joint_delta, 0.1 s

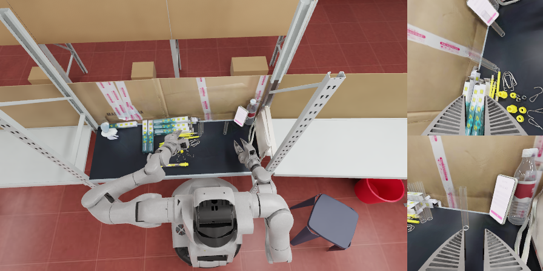R joints -108 -9 6 -133 4 -29 16, 479 -204 104, 88 24 -42, 26 -97 0, 32. L joints 63 69 30 -158 4 69 -24, 491 139 207, 71 -25 -65, -70 -21 -68, 33. Camera -173 45 1453, 46 -2 -89, -5 -100 0

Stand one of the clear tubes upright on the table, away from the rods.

R500500500500500500500501 L324530669517596478408502
